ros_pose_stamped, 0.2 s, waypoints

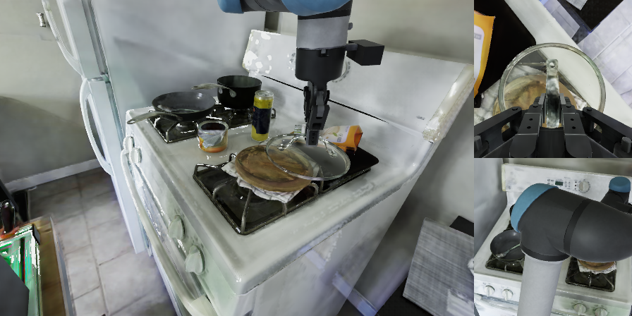R 607 -98 153, 9 -9 -99, -67 -74 1, 15. Camera 256 -346 350, 49 68 -54, 83 -55 5
pose: {position: {x: 0.6073, y: -0.0978, z: 0.1528}, orientation: {x: 0.931, y: -0.360, z: 0.058, w: 0.027}}
gripper: {position: 0.0146}

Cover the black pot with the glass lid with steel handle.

pose: {position: {x: 0.6091, y: -0.0986, z: 0.1876}, orientation: {x: 0.930, y: -0.362, z: 0.065, w: 0.026}}
gripper: {position: 0.0004}
